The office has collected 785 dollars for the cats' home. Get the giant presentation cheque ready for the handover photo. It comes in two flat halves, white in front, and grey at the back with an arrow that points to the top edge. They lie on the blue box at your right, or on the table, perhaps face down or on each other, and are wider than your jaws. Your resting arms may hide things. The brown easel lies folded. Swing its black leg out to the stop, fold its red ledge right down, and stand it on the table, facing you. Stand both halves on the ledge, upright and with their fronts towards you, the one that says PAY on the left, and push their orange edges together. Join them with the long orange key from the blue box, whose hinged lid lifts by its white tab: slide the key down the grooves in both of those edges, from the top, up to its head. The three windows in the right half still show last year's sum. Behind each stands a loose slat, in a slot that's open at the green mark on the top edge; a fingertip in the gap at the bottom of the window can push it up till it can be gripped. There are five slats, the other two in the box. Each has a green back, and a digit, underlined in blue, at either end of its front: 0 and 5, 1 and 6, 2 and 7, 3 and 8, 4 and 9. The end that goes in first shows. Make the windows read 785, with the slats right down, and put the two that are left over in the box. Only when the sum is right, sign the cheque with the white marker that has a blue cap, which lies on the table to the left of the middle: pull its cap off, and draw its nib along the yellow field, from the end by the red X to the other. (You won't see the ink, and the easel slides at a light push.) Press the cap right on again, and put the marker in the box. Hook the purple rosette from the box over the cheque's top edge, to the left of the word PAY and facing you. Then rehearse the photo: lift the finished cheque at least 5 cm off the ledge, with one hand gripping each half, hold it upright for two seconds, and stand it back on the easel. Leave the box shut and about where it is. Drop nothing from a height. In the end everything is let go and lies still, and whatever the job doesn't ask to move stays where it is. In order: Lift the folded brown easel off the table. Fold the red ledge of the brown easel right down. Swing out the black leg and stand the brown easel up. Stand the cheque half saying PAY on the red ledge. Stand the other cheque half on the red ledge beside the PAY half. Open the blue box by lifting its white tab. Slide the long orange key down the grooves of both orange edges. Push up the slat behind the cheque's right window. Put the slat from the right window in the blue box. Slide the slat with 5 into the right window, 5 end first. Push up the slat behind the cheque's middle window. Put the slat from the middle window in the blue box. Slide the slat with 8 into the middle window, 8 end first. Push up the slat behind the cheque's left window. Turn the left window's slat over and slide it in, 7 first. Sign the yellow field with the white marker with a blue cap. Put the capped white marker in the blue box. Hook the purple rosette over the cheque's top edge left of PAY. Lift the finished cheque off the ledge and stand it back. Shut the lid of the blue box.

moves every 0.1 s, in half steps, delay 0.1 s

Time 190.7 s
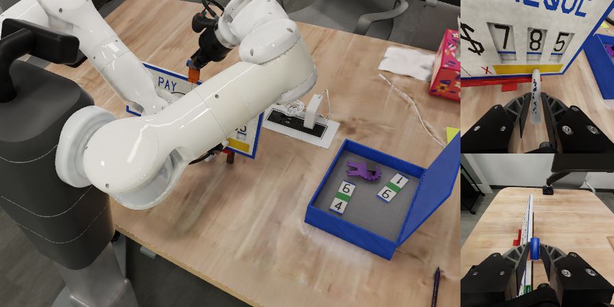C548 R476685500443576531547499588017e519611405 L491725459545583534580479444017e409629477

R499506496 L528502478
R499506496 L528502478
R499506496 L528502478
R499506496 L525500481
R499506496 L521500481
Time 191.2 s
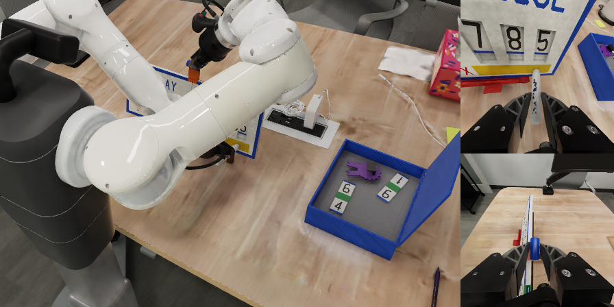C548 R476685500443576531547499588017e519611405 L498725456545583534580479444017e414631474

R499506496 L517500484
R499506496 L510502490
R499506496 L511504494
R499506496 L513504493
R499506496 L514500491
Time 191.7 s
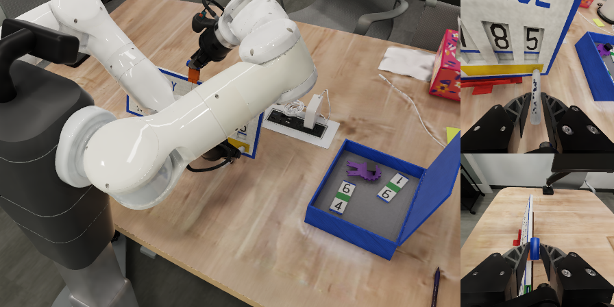C548 R476685500443576531547499588017e519611405 L501726454545583533580479443017e417632472

R499506496 L514498487
R497506496 L510498490
R497506496 L504500491
R499506496 L501502494
R499506496 L499502494
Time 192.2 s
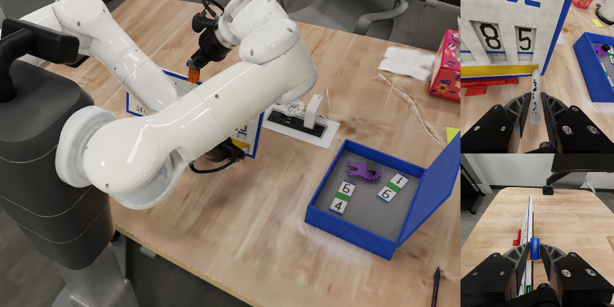C548 R476685500443576531547499588017e519611405 L503725454545583534580479444017e418632471

R497506496 L499502496
R497506496 L500500500
R499506496
R499506496
R497506496
R497506496
R499506496
R499506496
R499506496
R497506496
R497506496
R499506496
R499506496
R499506496 L494496489
R499506496 L489492478
R497506496 L454480483501522504490
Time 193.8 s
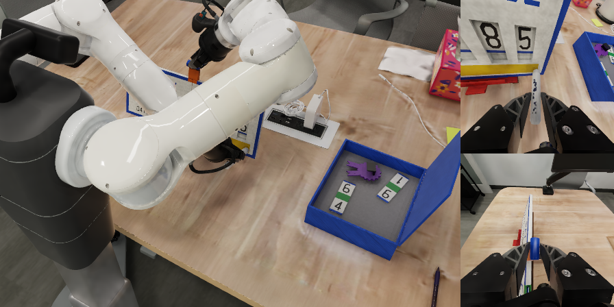C548 R476685500443576531547499588017e519611405 L502725452545583533580479444017e415630473

R497506496 L421470494503544505490
R499506496 L401462525506550507490
R499506496 L399460535505554505490e374438551
R499496494 L403458545506554501490e359440540
R498486492 L402460547506552501490
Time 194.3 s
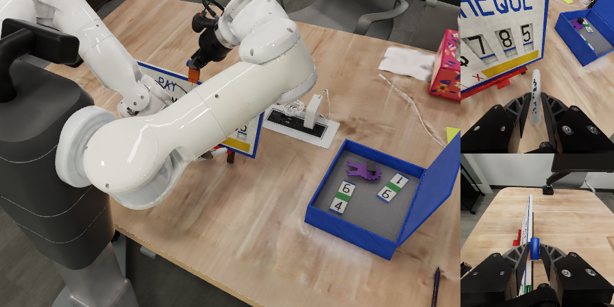C548 R476685499443576531547499588017e520610403 L481717452553584511544484411017e394618480

R503472465e508474470 L409456552508552498490
R510462441e520468441 L418452556509552494490
R520486408 L423450561510552490490e356472485
R523516385 L428450566510550488490e364488477
R508550380500500502490 L433452569507548486490
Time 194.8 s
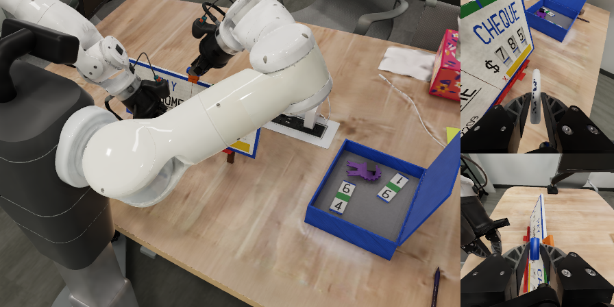C548 R478684480444577529546500589017e524607391 L459707462556582487490491401016e363607480

R490564394 L437452572509548484490
R471568420501498504490 L455456560509540484490
R464562444 L471462547507532486490
R470536474 L496480519504518491490
R478510494 L513496505e503508505
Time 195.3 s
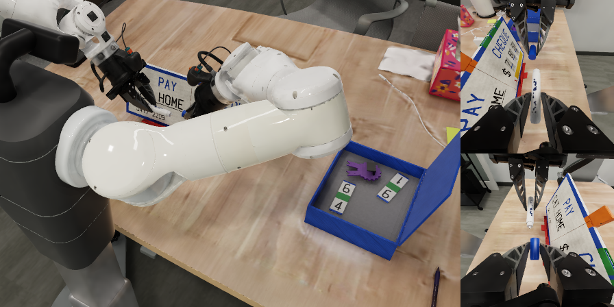C548 R472699462442576529545500589017e530612377 L450697474558576472457500410016e347606476

R491496508 L511502494
R497498505 L503504495
hold
hold
R498498502
R498498502
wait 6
R498500500 L502498500
R496500503 L504498497
R493500504 L507500496
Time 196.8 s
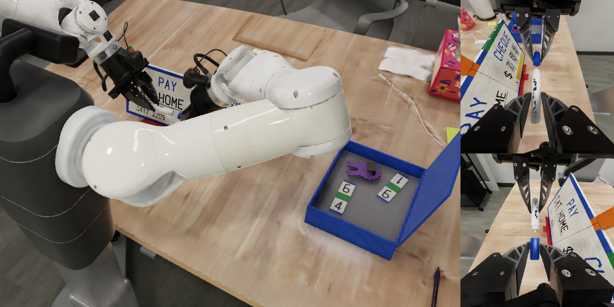C548 R471698464442576530545500589017e530613378 L451698473558576472456500410016e348607476

R491502504 L511500494
R489502504 L511500494
R491502504 L509500494
R491502504 L511500494
R491502506 L511502494
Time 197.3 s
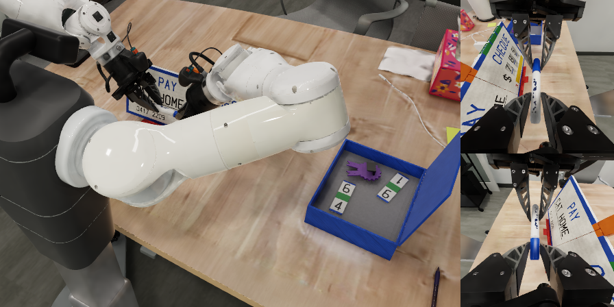C548 R469698465443576530546500589017e529612380 L454698472558576472457500410016e350607477

R493500504 L509500496
R492496502 L505496497
R494496501 L504496497
R494496501 L504496497
R494496501 L504496497
R494496501 L504494497
R494496501 L504494497
R494496501 L504496497
R496496501 L502496498
R496496499 L502494498
R500496498 L498494498
R504496497 L494496501
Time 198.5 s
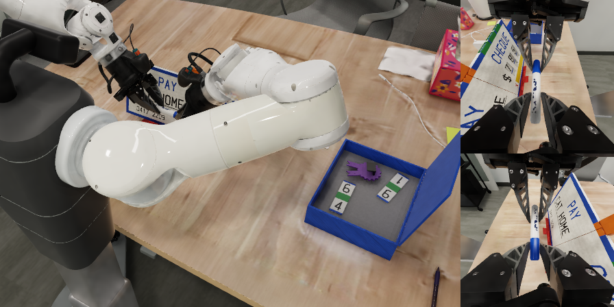C548 R468698465442576530546500589017e529612381 L454698472558576472456500410016e351607477

R504496497 L496496501
R504500497
R504500497
R504500497
L496502503
R504502499 L496502503
R504502499
R504502499
R504502499
R504502499
R504502499
R504502499
R504502499 L498502500500500502518
L498502502500500502518
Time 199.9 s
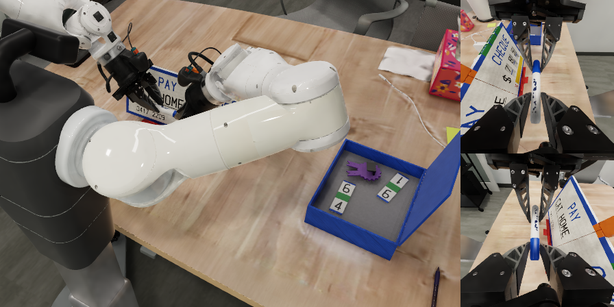C548 R468698465442576530545500589017e529612380 L454697472558576471456500410019e350607477

L498502502500500500514
hold
hold
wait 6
L483478508
L464456516
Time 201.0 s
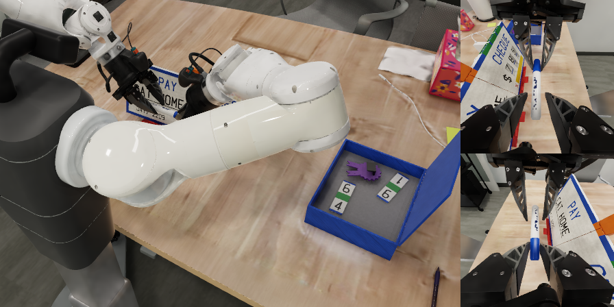C548 R469698465442576530545500589017e530613377 L451695472558576470455499411033e346606475

R518496486 L461442527
R537492472 L461438529
R574492452496512499490 L474452522
R599492436493524495490 L485468515
R613496435490540492490 L491486506
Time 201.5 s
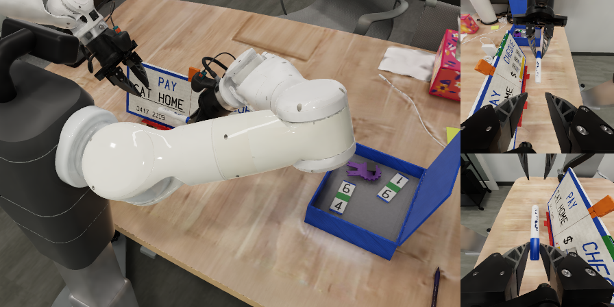C548 R483698455446579531552502585017e530617365 L444685477558576471456499410033e339605471

R614500439490550492490 L498494502
R613504444492554491490
R614506448494556493490
R613510452497554496490
R611514456500556498490
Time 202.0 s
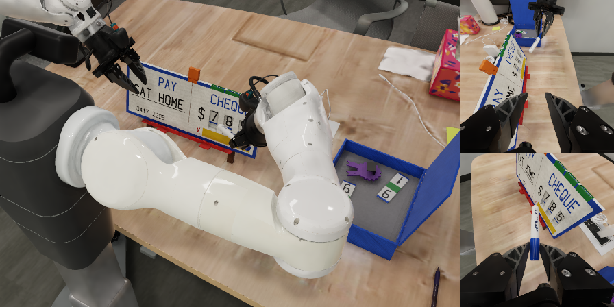C548 R514701439472586542585503552017e524636337 L444685477558576471456500410033e337605470

R616520457501556496490e445602442
R617526453503556495490e447580454
R616528457508556498490
R619532455506554499490
R620538457508554498490
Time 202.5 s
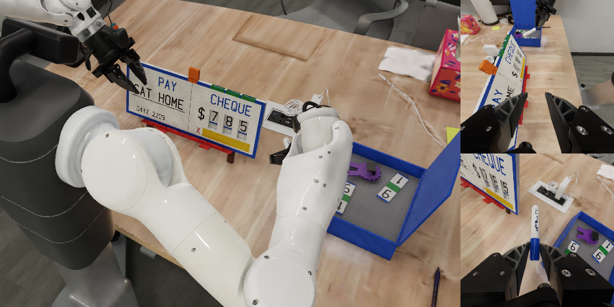C548 R544707428499586552600499504017e513657325 L444685477558576471456500410033e337605470

R622538460510554498490
R619542463512552500490
R618542467516550499490e480544512
R599554475516542501490e486534513
R583568475512532500490
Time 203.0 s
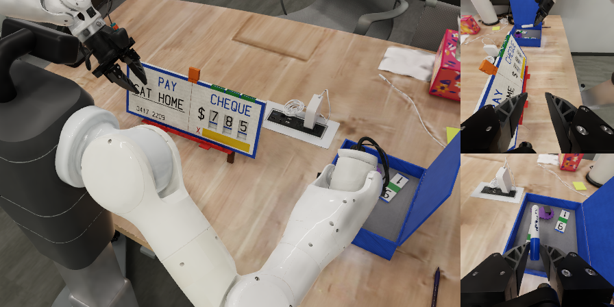C548 R575718419526579556592498460017e506668326 L444685477558576471456500410033e337605470

R546576484506516501490
R519580492
R506560499
R502542500
R502522502
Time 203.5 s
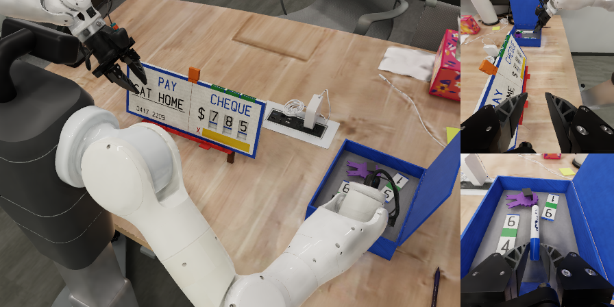C548 R582734417529577556588500453017e505673329 L444685477558576471456500410033e337605470

R500516500e506494499
R500508500e505492497
hold
hold
hold
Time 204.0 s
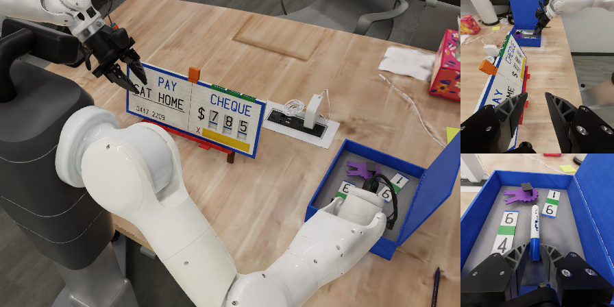C548 R582736416529577556588500453017e506673329 L444685477558576471456500410033e337605470

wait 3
R500498502500500500515
R500500502500500500515
R500500500500500500511
hold
hold
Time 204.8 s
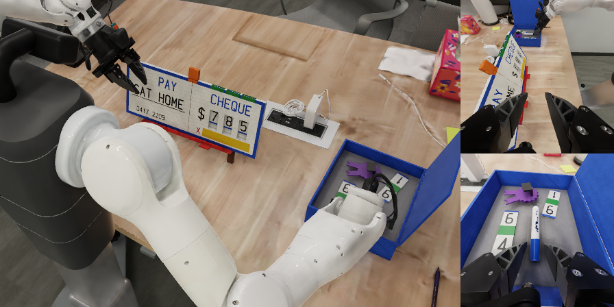C548 R582737416529578556588500453030e506672329 L444685477558576471456500410033e337605470

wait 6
R501482504
R504464507
R512442530498494500500
R518432549496488501500
R533440581496476499507
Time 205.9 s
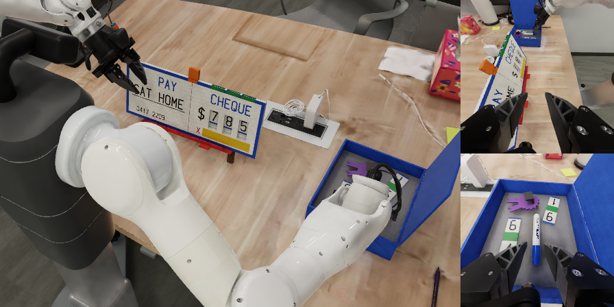C548 R583727421526579556590501457030e511669334 L444685477558576471456500410033e337605470

R539462600492468500507
R543468597491470498508e575452603
R546460595495474497505e554472613
R538466574498480498500
R525470562502486500500
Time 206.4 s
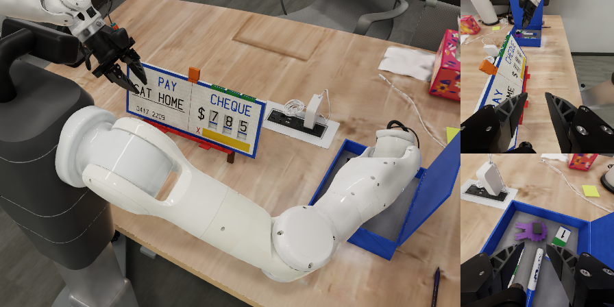C548 R591722442511583555598499481040e525660352 L444685477558576471456500410033e337605470

R511484534502494500500
R503492516
hold
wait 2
R502514508
R502528512
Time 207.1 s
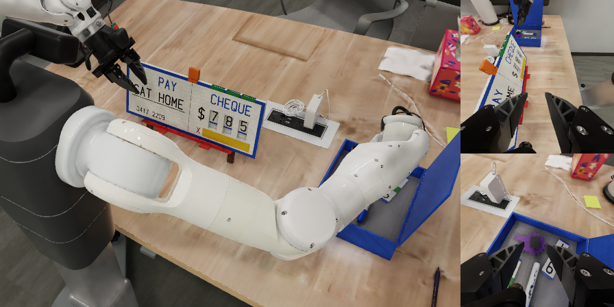C548 R592720446510582556599499483040e527660360 L444685477558576471456500410033e337605470

R501536516498500498500
R503534516
R501528516
R502522512
R502514508
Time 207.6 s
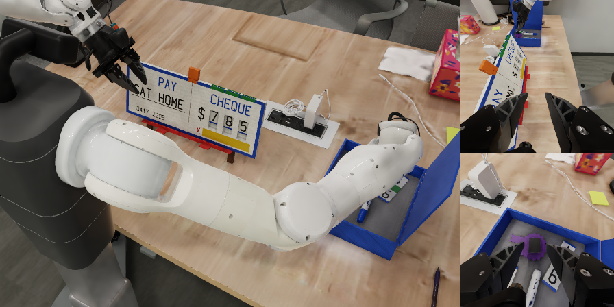C548 R593728450511583555599499483040e526663365 L444685477558576471456500410033e337605470

R501512506
R501512506
R501514506
R501514506
R501514506
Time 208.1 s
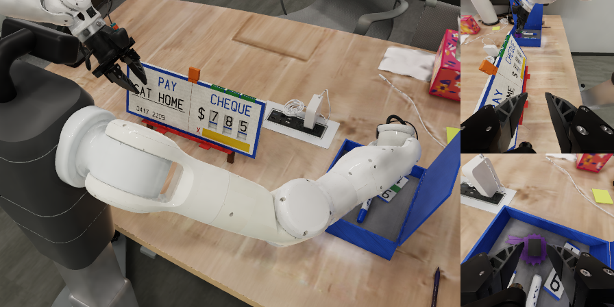C548 R593732451511583555599499483040e526664368 L444685477558576471456500410033e337605470

R501508504
hold
hold
hold
hold
R500502500500500500460
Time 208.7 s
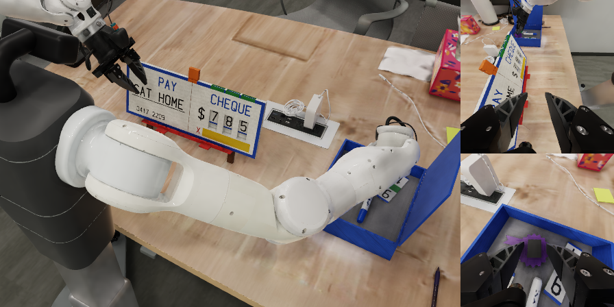C548 R593733451511583555599499483040e526664369 L444685477558576471456500410033e337605470

R500500500500502500460
R500500500500502500475
R498500500500500500478
R498500500500500500478
R498500500500500500478
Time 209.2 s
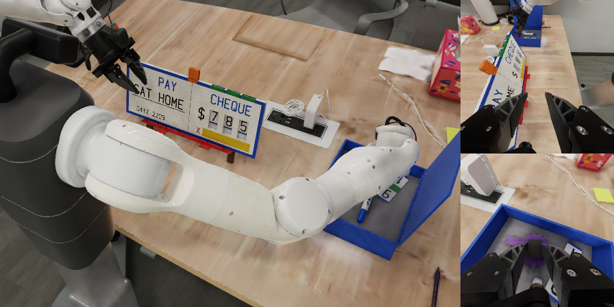C548 R593733451511583555598498483023e526664368 L444685477558576471456500410033e337605470

hold
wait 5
R499480496
R498458492
R494422489502498500490
R487402486502496500490
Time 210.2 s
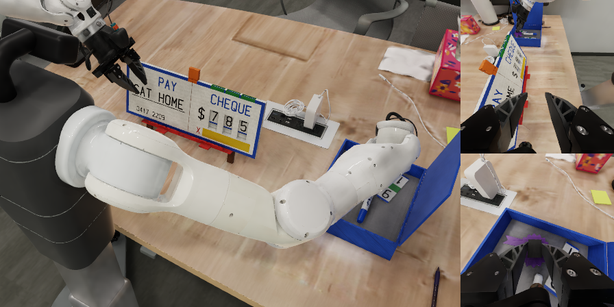C548 R592725450510583555598499482023e526662364 L444685477558576471456500410033e337605470

R450404486505480503490
R414416487508468507490
R393436486508460509490 L500498500498500498500
R383446486510456510490 L500496500495500497500
R377452487513456512490 L504484501478500482500
